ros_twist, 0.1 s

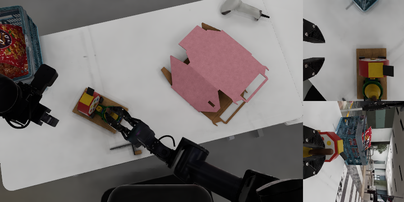R 396 78 112, 79 60 -15, 61 -79 1, 13. L 407 275 195, 0 -2 -100, -68 -74 1, 29. Camera 140 -7 1170, 24 -6 -97, -25 -97 0

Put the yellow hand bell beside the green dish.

right_twist: {linear: {x: 0.000, y: -0.002, z: -0.034}, angular: {x: 0.00, y: 0.00, z: 0.00}}
right_gripper: {position: 0.000}
left_twist: {linear: {x: 0.000, y: 0.000, z: 0.000}, angular: {x: 0.00, y: 0.00, z: 0.00}}
left_gripper: {position: 0.030}
